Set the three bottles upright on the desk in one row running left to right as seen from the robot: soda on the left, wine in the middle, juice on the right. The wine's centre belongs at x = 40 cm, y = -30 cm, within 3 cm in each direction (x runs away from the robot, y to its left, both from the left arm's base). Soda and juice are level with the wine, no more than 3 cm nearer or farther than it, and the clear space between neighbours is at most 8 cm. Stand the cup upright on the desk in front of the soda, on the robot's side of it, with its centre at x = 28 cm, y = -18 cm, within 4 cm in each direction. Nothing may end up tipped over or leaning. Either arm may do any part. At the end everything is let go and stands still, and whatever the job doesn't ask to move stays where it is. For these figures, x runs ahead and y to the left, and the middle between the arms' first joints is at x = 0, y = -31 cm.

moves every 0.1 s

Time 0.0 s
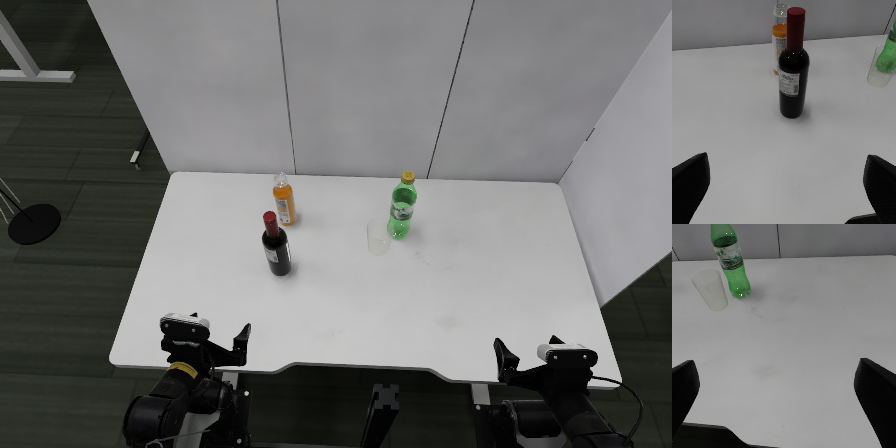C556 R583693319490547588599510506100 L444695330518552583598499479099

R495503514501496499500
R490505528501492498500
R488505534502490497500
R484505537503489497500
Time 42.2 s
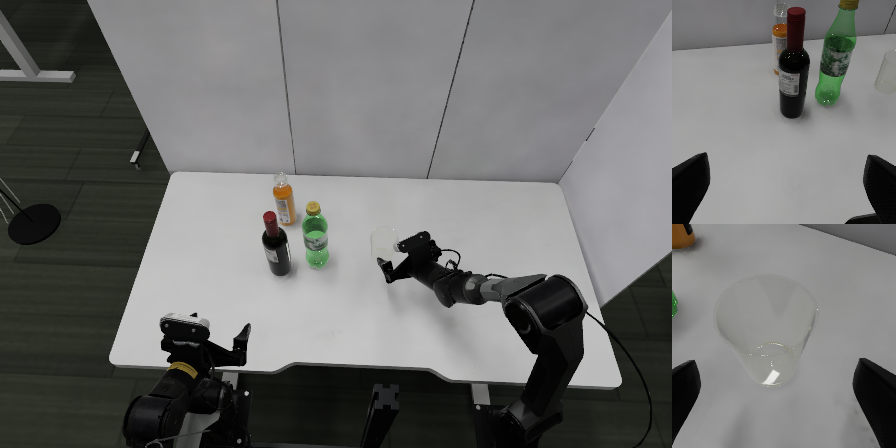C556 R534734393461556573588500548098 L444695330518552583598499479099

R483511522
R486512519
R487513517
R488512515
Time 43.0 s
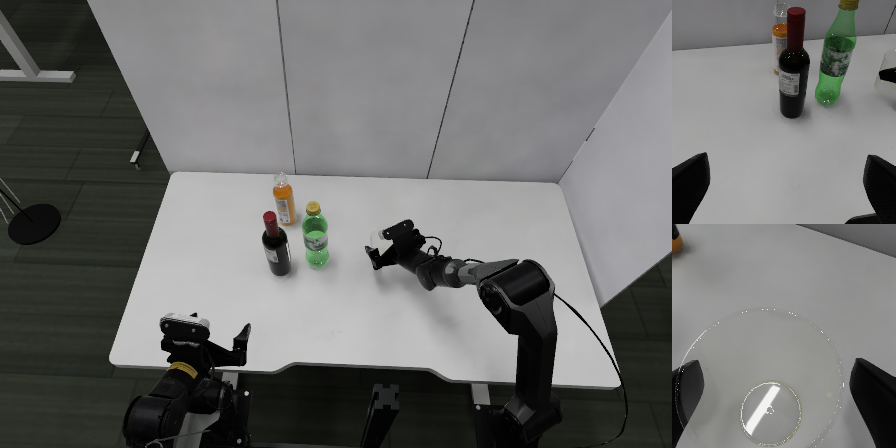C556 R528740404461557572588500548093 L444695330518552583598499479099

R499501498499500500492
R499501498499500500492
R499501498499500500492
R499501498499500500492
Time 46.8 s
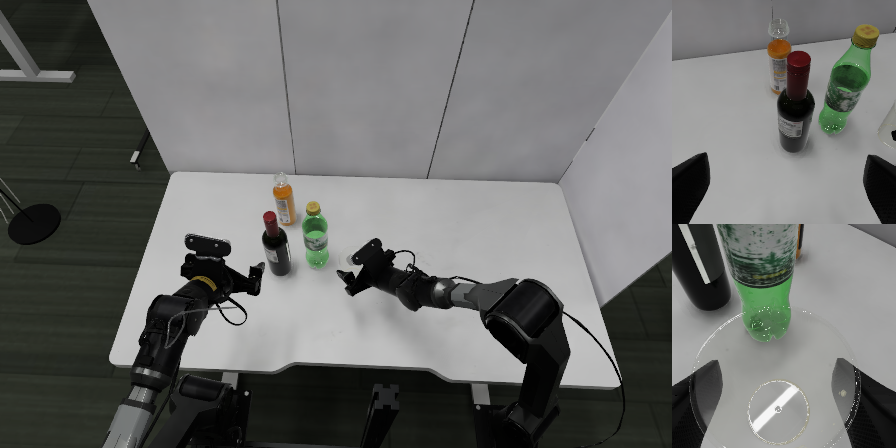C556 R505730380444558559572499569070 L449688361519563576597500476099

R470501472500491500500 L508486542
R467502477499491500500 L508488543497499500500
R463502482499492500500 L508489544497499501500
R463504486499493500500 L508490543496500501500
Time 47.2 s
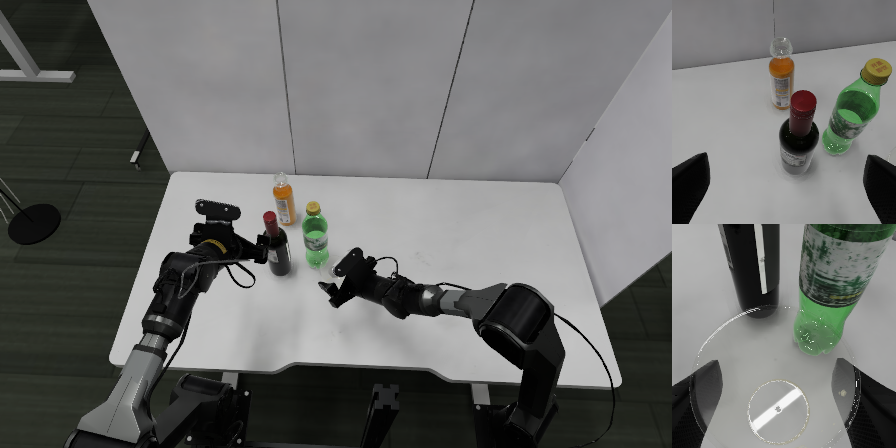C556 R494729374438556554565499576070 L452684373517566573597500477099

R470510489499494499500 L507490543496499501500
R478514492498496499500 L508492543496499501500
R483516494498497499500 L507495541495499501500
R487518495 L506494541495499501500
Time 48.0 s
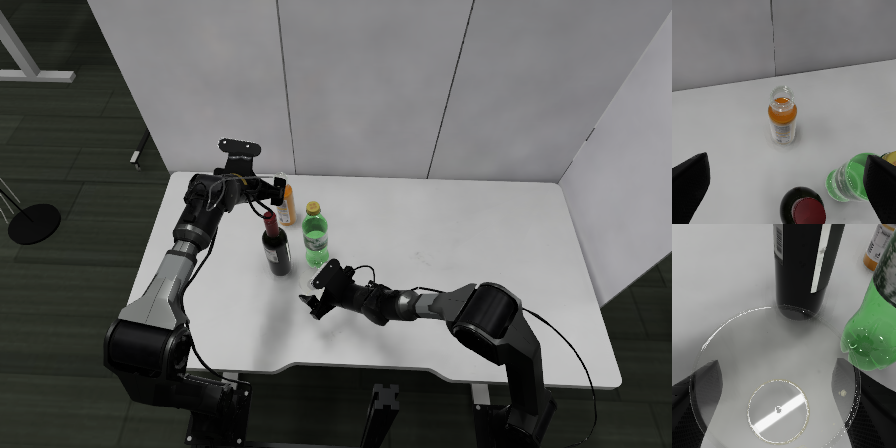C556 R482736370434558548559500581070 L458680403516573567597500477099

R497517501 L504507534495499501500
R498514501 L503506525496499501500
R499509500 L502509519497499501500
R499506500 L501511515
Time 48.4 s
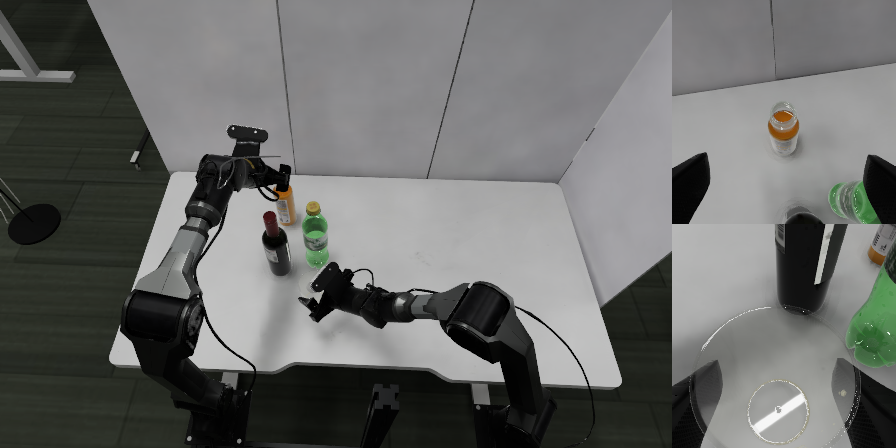C556 R481739370434558548559500581070 L459682412515576564597500477099

R500505500 L501512513
R500505501 L501510511
R500506501 L501507511
R500506501 L501505511
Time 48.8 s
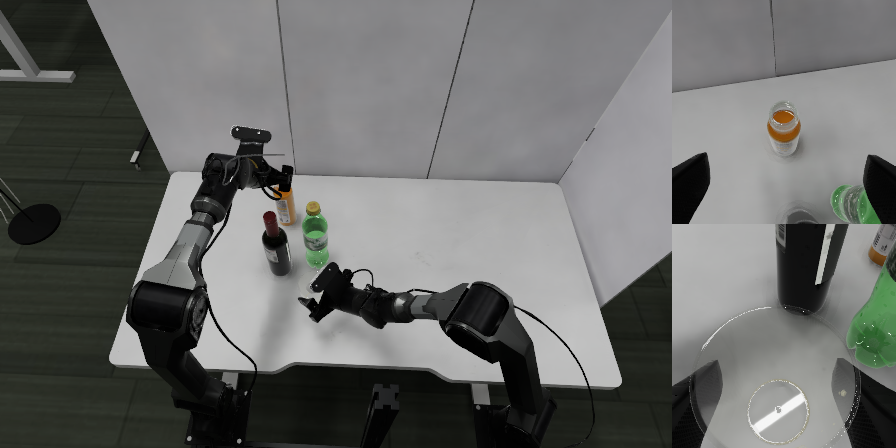C556 R481740370434557548559500581070 L460686414514577562597500478099

R500504501 L501504510
L501504510
L501504509
L500502508
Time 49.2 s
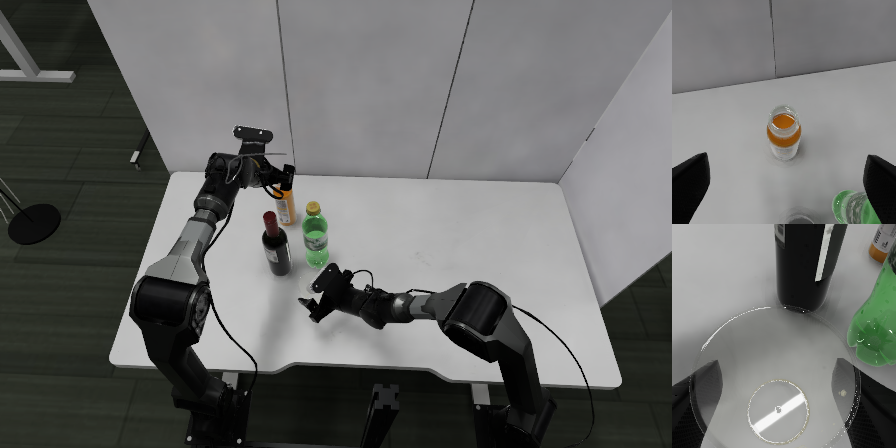C556 R481740370434557548559500581070 L460688416514577562597500478099

L500500506
L500499504
L499499503
L499499503
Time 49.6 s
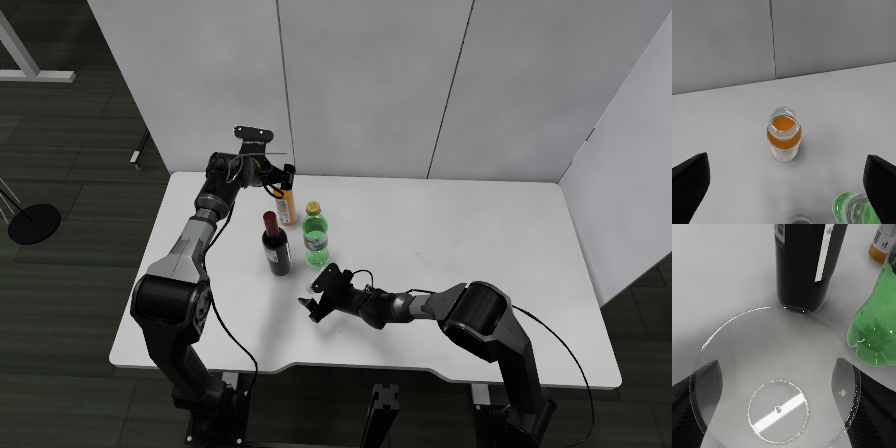C556 R481740370434557548559500581070 L460688417514577563597500478099

L499499503
L499500503
L499500502
hold
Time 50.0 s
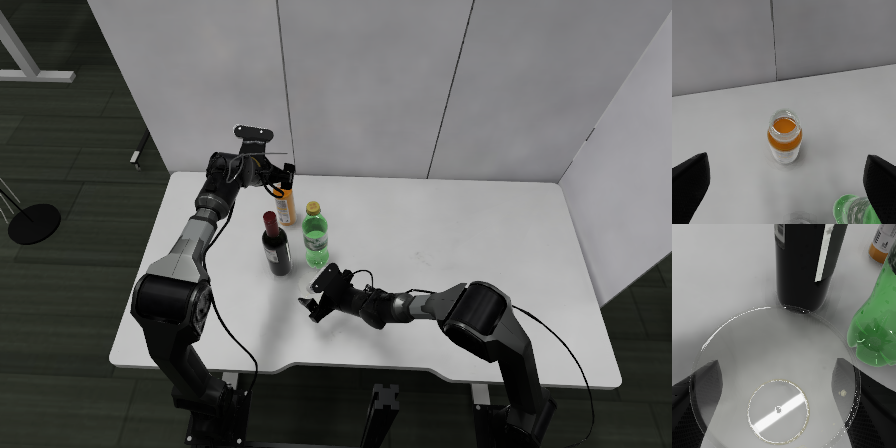C556 R481740370434557548559500581070 L460688417514576563598500478099

hold
hold
R500500500500499500525 L502512508
R500500500500499500525 L503525516
R501500500500500500515 L504532520499499500500
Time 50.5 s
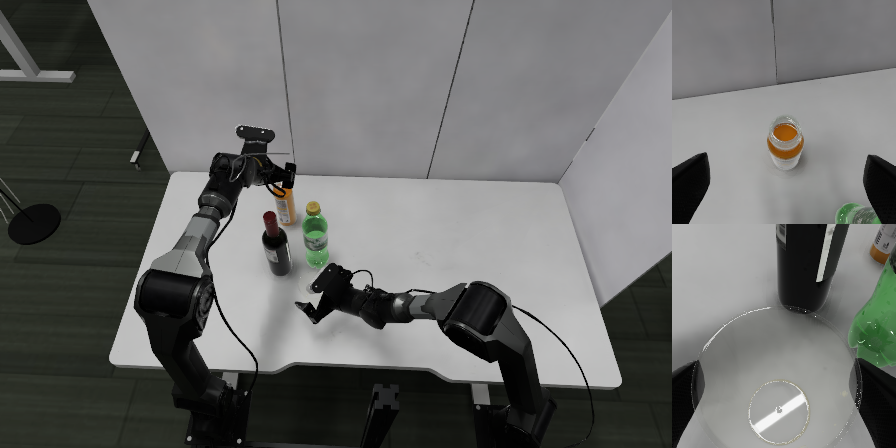C556 R481740370434557548559500581094 L461691421514576564598500478099

L504537521
L504540521
L505540522
L504528514
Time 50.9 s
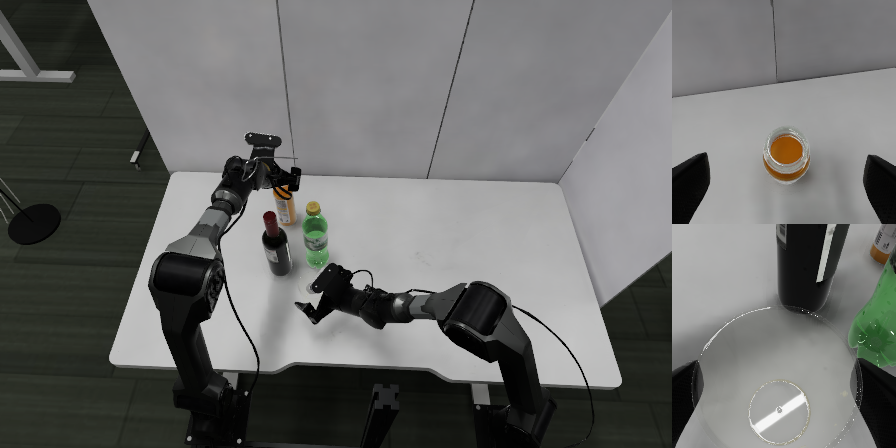C556 R481740370434557548559500581094 L462704428513577563598500479099

R512494492 L504526514
R523489484 L504526516
R521489485 L504521513
R524486485 L503516510
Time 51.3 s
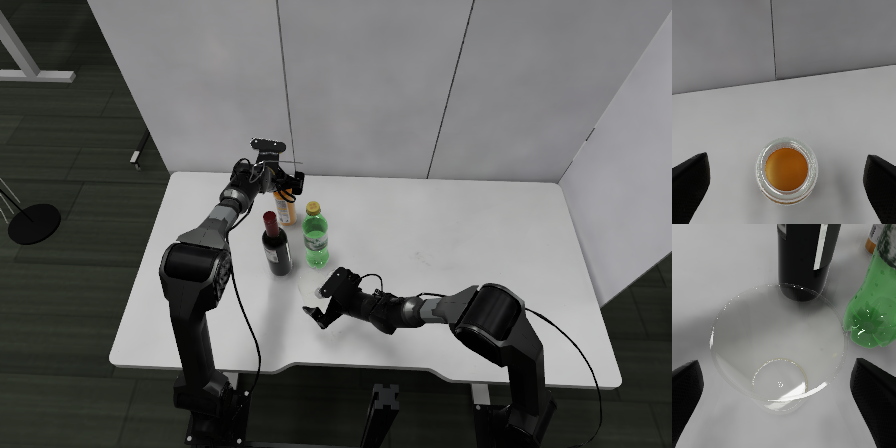C556 R487738366434558548559500581094 L463713432513577562598500479099

R528485482 L503510508
R532485480 L503507507
R534486479500501500500 L502505504501501500460
R536487479 L501502502501501500460
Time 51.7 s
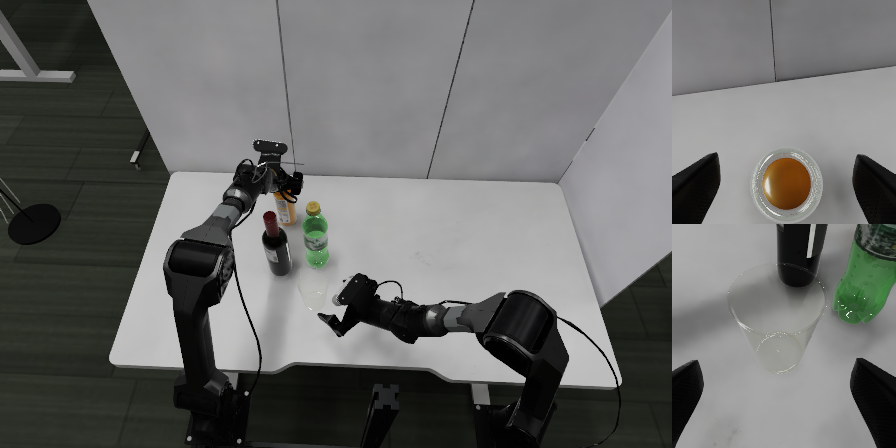C556 R495734360434558548559500581094 L464715435513577562598500479086

R536488480 L501500500500501500460
R538488484500503500500 L501500499500501500460
R540488487500504500500 L501501499500501500461
R534491491500504500500 L501501499500500500477
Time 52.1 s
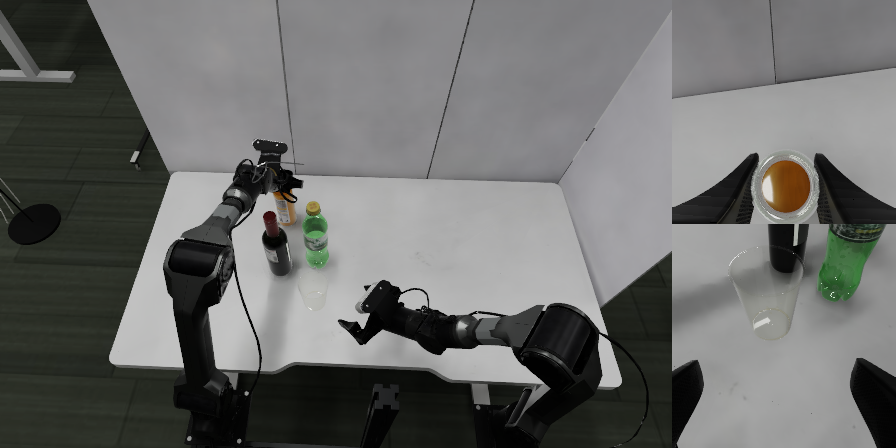C556 R508729354435557550561500579094 L463715435513576563598500479034

R536492492500505500500 L501501499500500500481
R539492491499506499500 L501501499499500500481
R541492491499506499500 L500501499500500500481
R542492491499507499500
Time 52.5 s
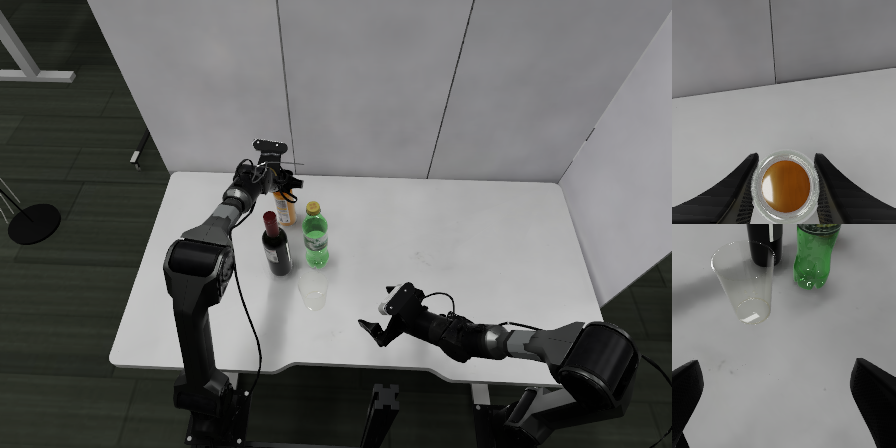C556 R520725351438556555566500575094 L464715435513576563598500479034

R542494490499507499500
R538495490499506498500
R529498492499505498500
R517501495498503498500 L500494499
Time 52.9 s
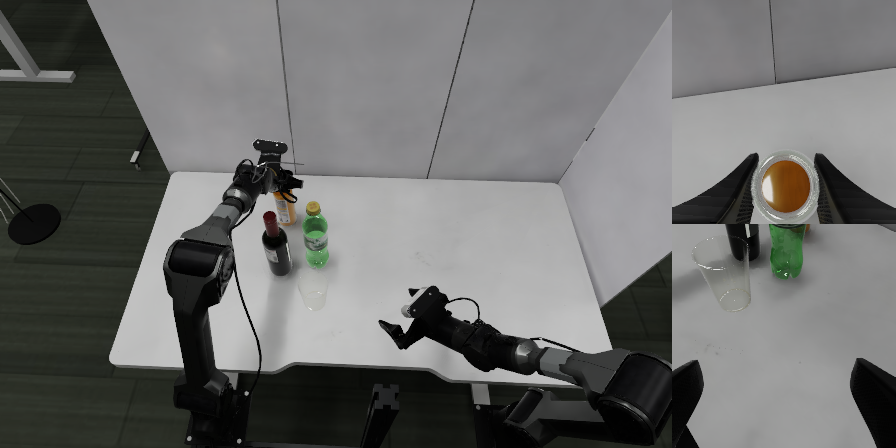C556 R530723349442556559571500571094 L464715435513576563598500479034

R509503496 L500488500
R505503497 L500487500
R504503497 L500483500
R504503497 L500480500
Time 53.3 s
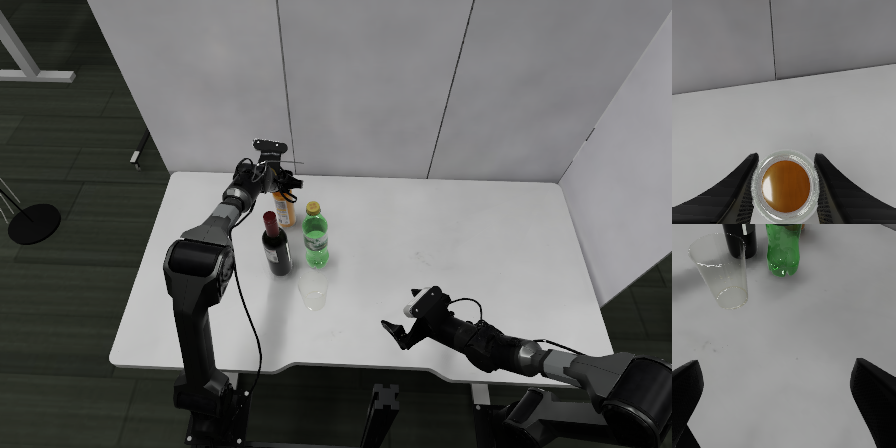C556 R531722349442557559571500570094 L463715434513578561598500479034

R503503498 L500478501
R503503498 L500475503503500500490
R502502499 L501472504504500499490
L501470505505500499490
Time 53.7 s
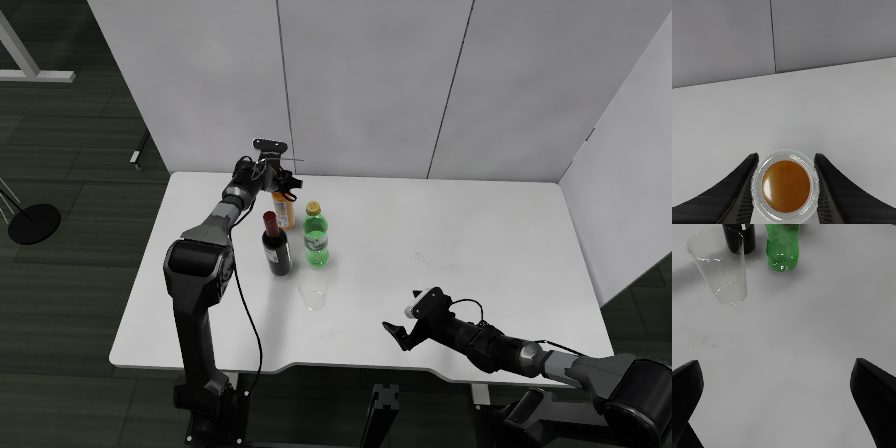C556 R532723348443558558572500570094 L463715433512580559598500479034

L501469506505500499490
L501470505506500499490
L501472505506500499490
L501475505506500499490
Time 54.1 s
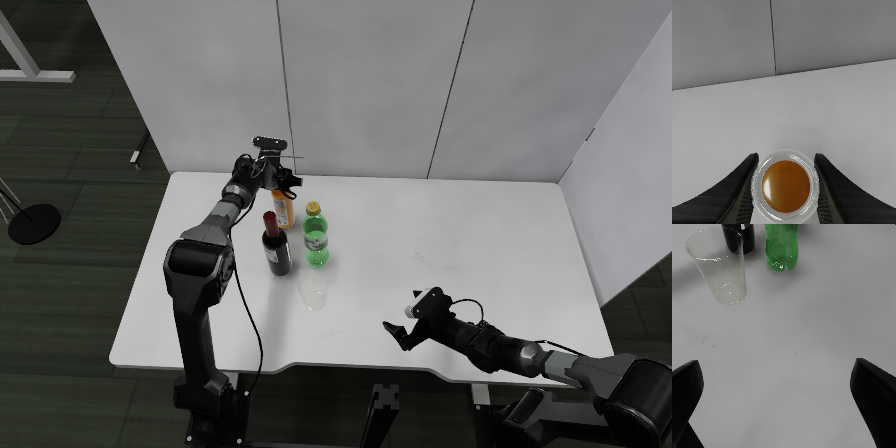C556 R532723348443558558572500570094 L463713433512580559598500479034

L500475505506500499490
L500474505506500499490
L501475505506500499490
L501477504505500499490
L500484503504500499490
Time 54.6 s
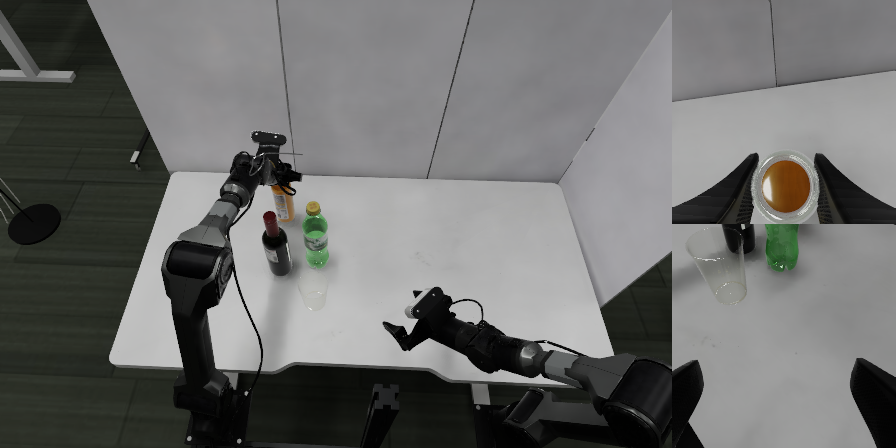C556 R532723348443558558572500570094 L463708434513577562598500479034

L500493502
hold
hold
hold
L515501501500503500490
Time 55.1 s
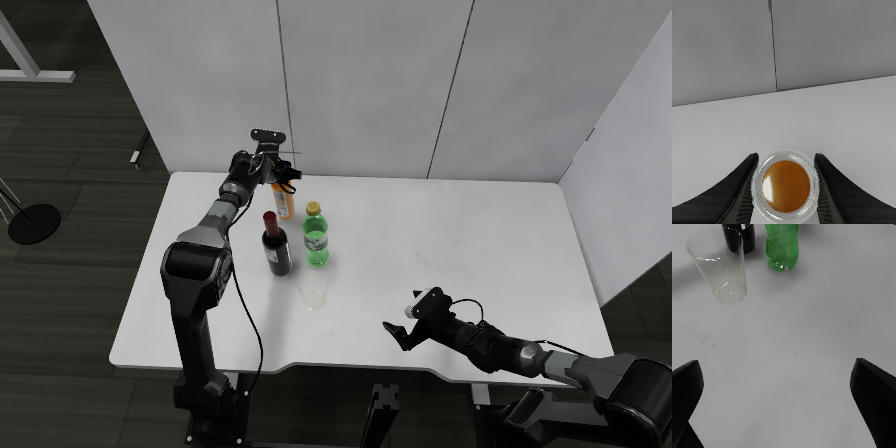C556 R532723348443558558572500570094 L464707435513577563598500479034

L530501501500506500490
L537501501499508500490
L544505500499509501490
L545507500498510501490
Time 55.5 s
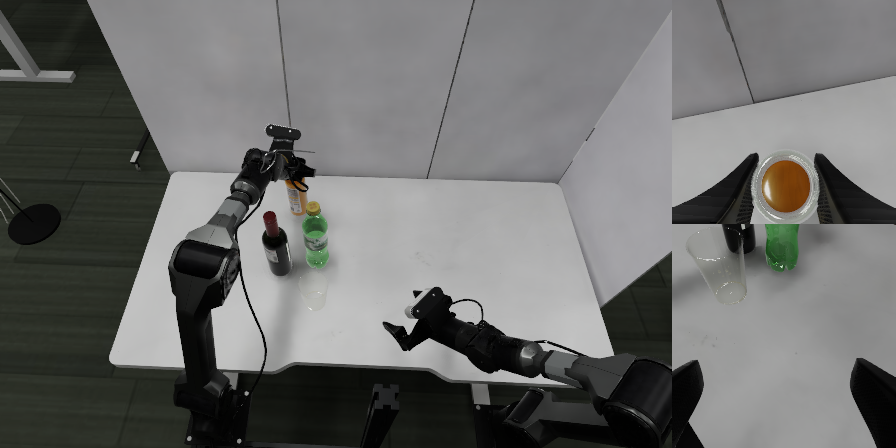C556 R532723348443558558572500570094 L475704436519575563596500472034

L547508500498510501490
L534508499498507501490
L534507497498507501490
L537506496498508501490
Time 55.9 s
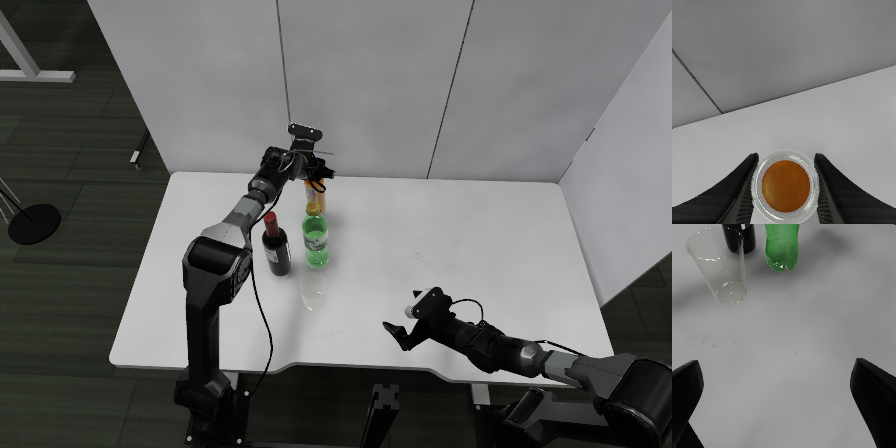C556 R532723348443558558572500570094 L485705436523576561593500464034

L544506495498509501490
L534506495498507501490
L534507491498507501490
L536507488498508501490
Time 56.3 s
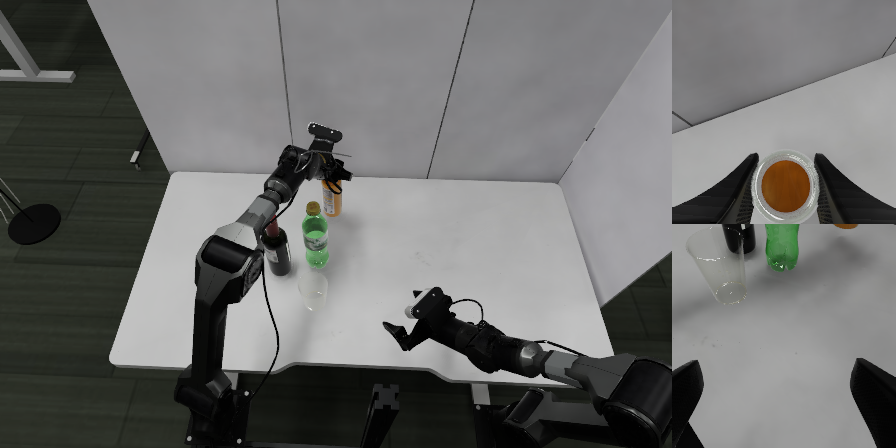C556 R532723348443558558572500570094 L497705434528576559590500457034

L542507485499509501490
L533506488499507501490
L533506485499508501490
L534506483499508501490
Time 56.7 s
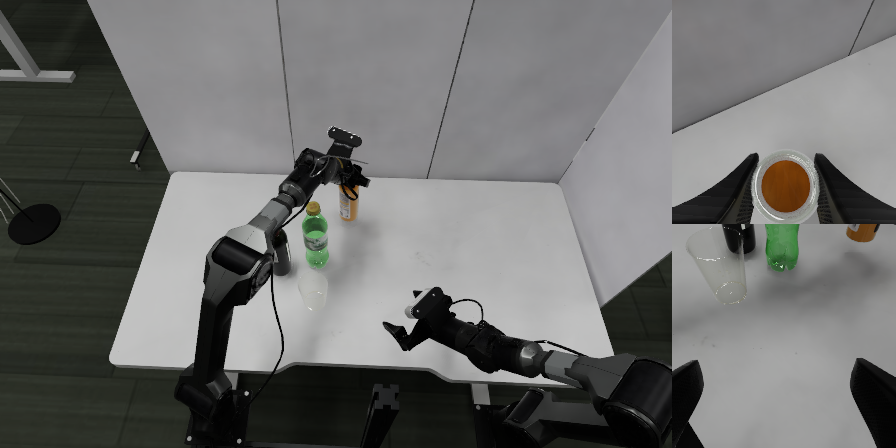C556 R532723348443558558572500570094 L508705430533576556586500450034

L539506479499509501490
L531506483499507501490
L530507480498507501490
L530507477498508501490
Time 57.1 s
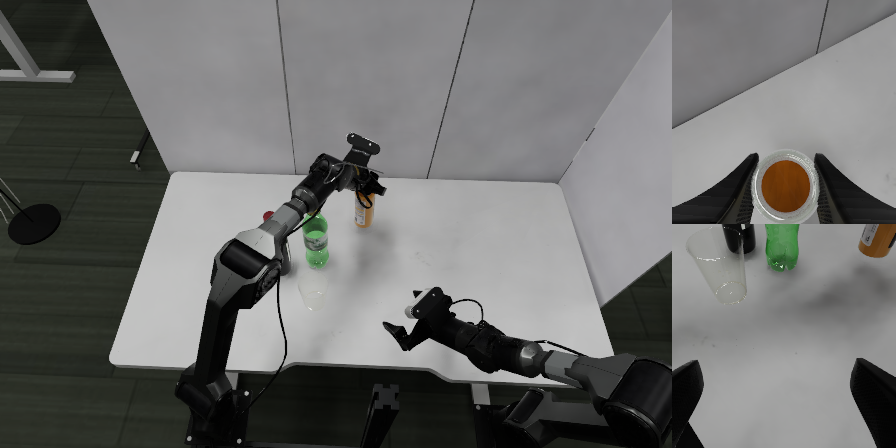C556 R532723348443558558572500570094 L519705424538576553582500442034

L534507473499509501490
L528506478499507501490
L527507474499508501490
L527506471499508501490
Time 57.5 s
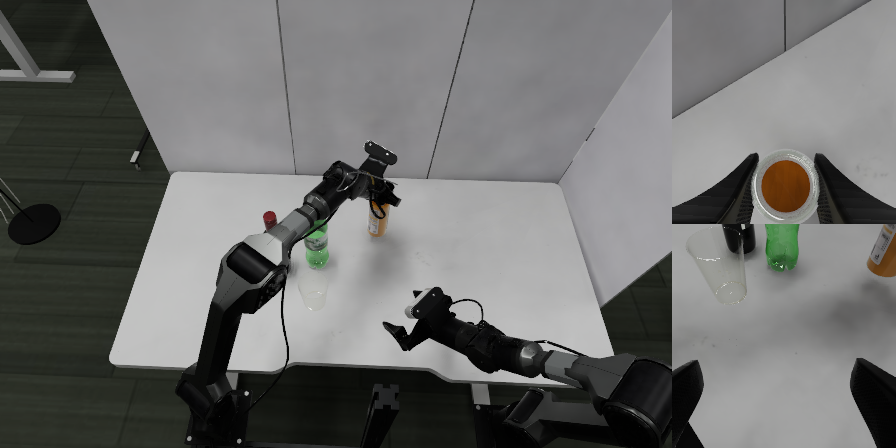C556 R532723348443558558572500570094 L528706416541576549576500436034

L529506467499509501490
L524502474500507500490
L524501473501507500490
L523503472501508499490
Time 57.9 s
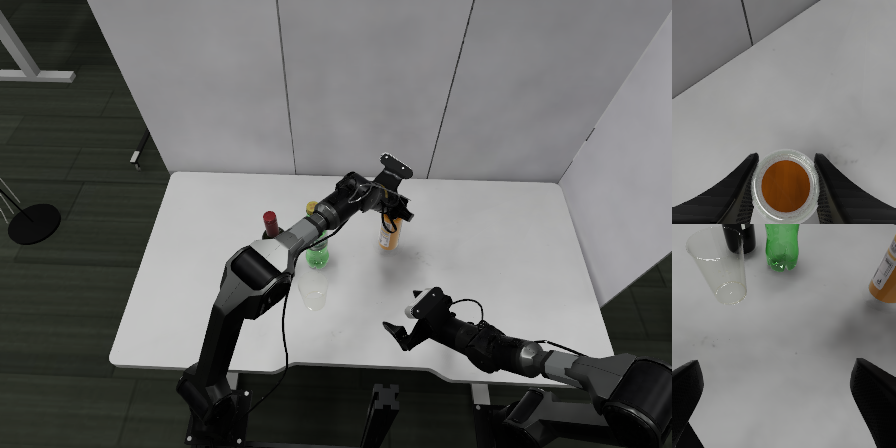C556 R532723348443558558572500570094 L536707407545577545571500430034

L524506470501508500490
L520506475500507500490
L516509480500505500490
L512511485500504500490
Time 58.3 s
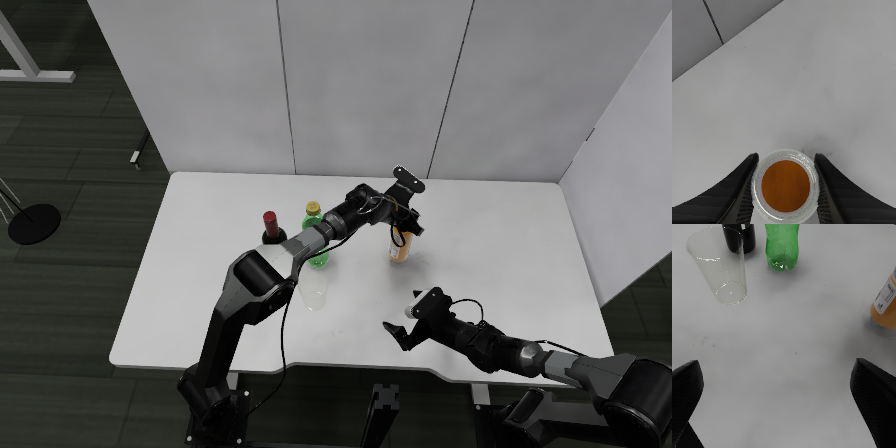C556 R532723348443558558572500570094 L542709400548577542566500425034

L510512487501503499490
L508510489
L506509492500502500490
L504508494
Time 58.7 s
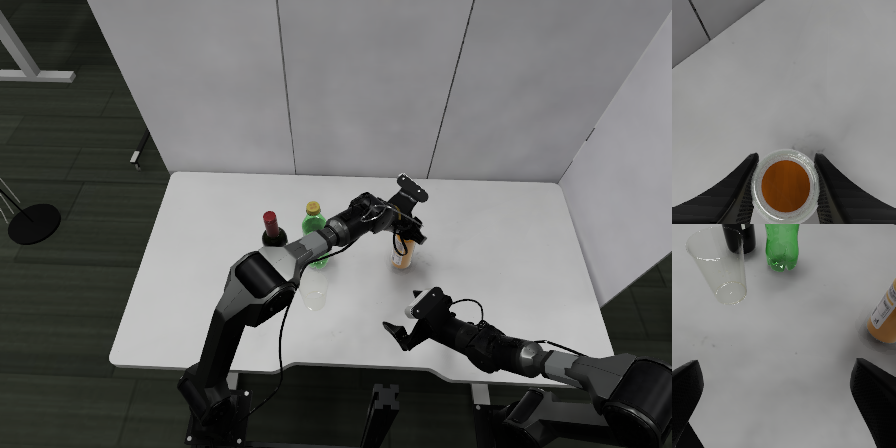C556 R532723348443558558572500570094 L544713397549577541564500424034

L503508496
L503511496
L503512495
L504513495
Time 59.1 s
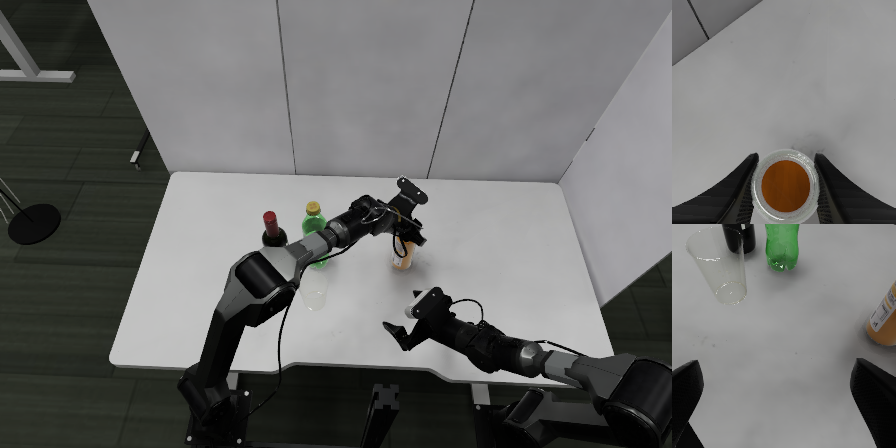C556 R532723348443558558572500570094 L544714397549577541564500423034

L503511495
L503509496
L502508497
L502507497
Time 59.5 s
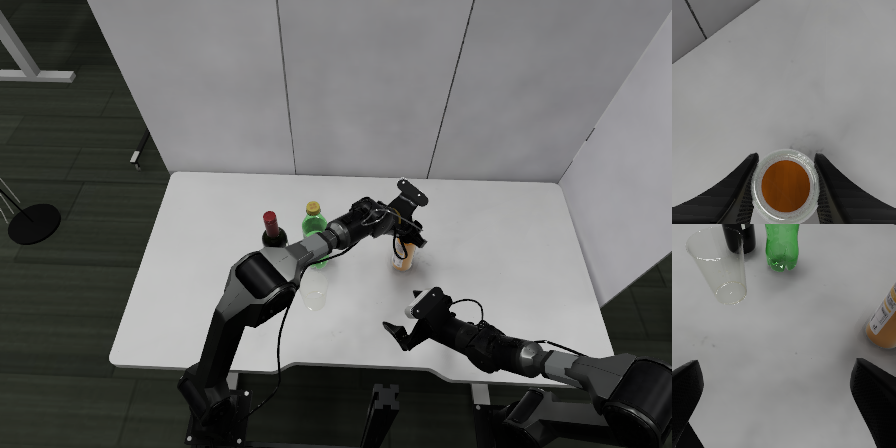C556 R532723348443558558572500570094 L544715397549577541564500423034

L502507497
L502507497
L502507497
L501506498
L500505499
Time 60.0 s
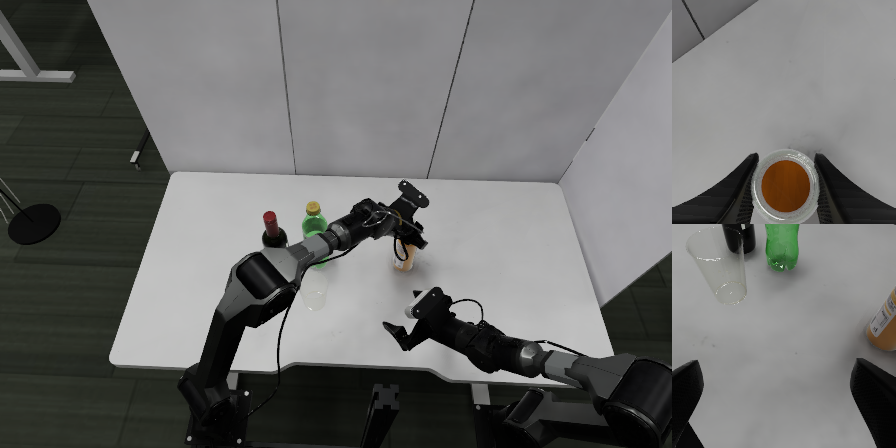C556 R532723348443558558572500570094 L545715396550576541564500423034

L500505499
L499504499
L499504499
L499504499
L499504499
L500504499
L500503499
L499503499
L500503499
L499503500
L499503500
L500503500
L499502500
L499502500
L499502500
L499502500
L499502500
L499502500
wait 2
L500502500500501501540
L500502500500501501540
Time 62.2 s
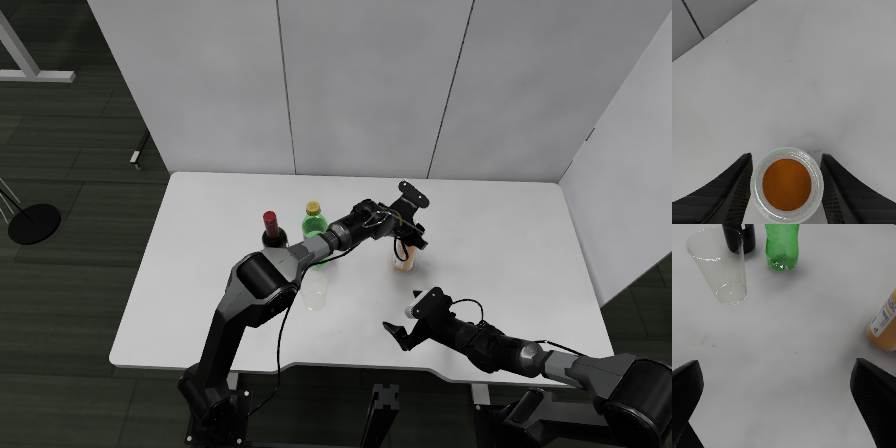C556 R532723348443558558572500570094 L545716396550576541564500423042

L500501500500501500536
L499497500500501500517
L500495500500500499505
L500495501
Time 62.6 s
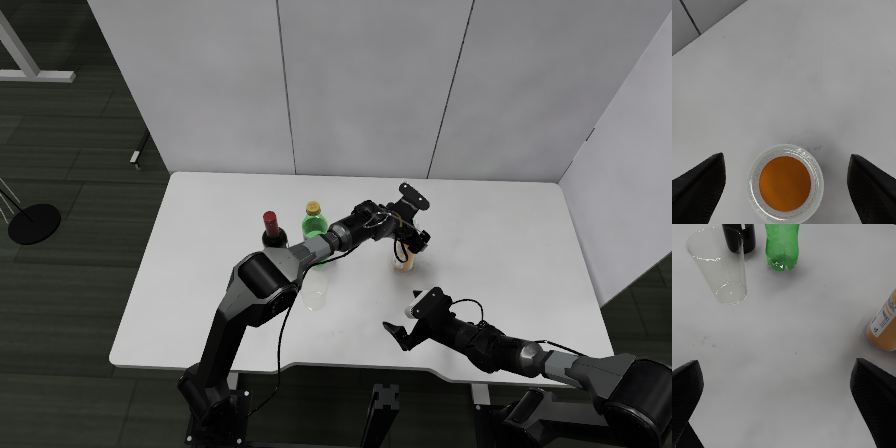C556 R532723348443558558572500570094 L545717396549577540563501422079

L499495501
L499495501
L488493492
L476491483
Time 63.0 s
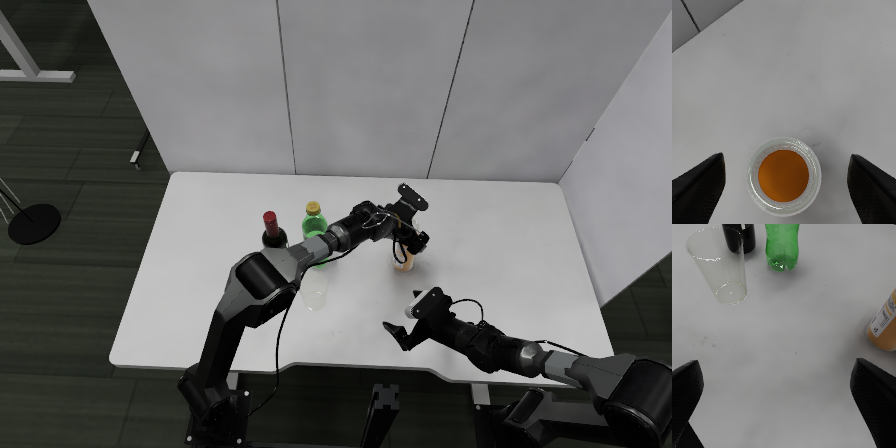C556 R532723348443558558572500570094 L543717394549578540563500422079

L478492484
L476492484
L472493482502499499500
L467494479
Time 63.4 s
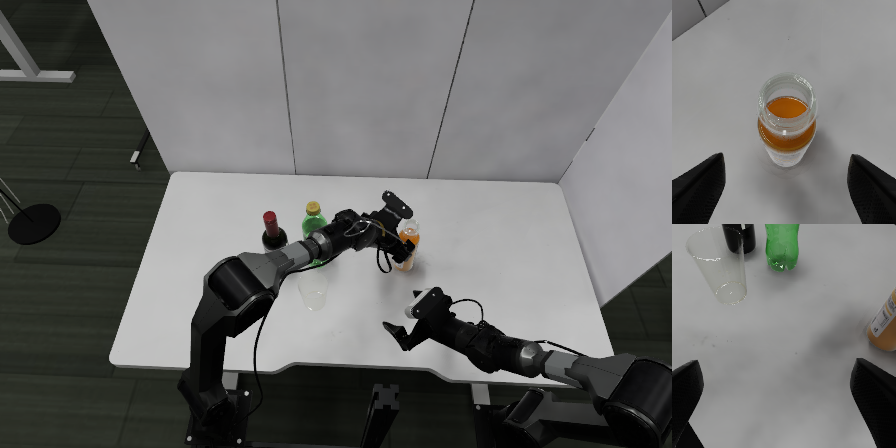C556 R532723348443558558572500570094 L534715387549578540563500423079

L466494479501498499509
L464494479501498500509
L464495480501498500505
L463495481501497500512
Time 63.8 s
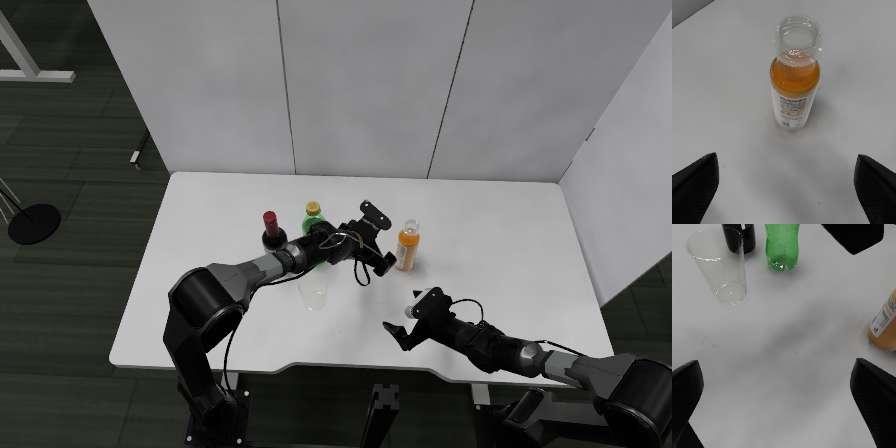C556 R532723348443558558572500570094 L522713380548578541565500424090

L462495483501496500512
L462495484501496500507
L461494487501495500500
L459493489501494500500
